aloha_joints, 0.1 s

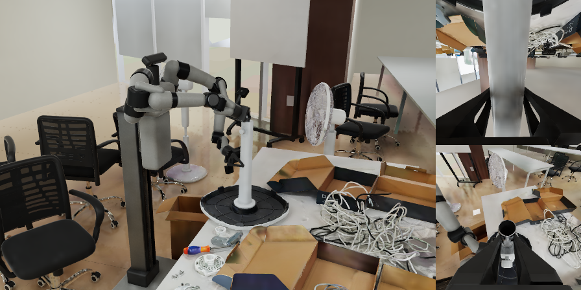R joints -72 61 -62 -117 71 20 -26, 452 1 475, 30 83 -47, 94 -34 -1, 21. L joints -65 34 -113 -97 -115 41 -42, 450 8 247, 88 -42 -24, 43 90 0, 52. Camera 914 -1655 968, -32 88 -34, 94 34 0
[-1.140, 0.598, -1.975, -1.693, -2.003, 0.720, -0.739, 0.57, -1.248, 1.066, -1.088, -2.047, 1.237, 0.345, -0.446, 0.23]

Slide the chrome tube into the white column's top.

[-1.142, 0.601, -1.980, -1.704, -1.983, 0.700, -0.740, 0.12, -1.242, 1.063, -1.090, -2.052, 1.239, 0.335, -0.435, 0.00]
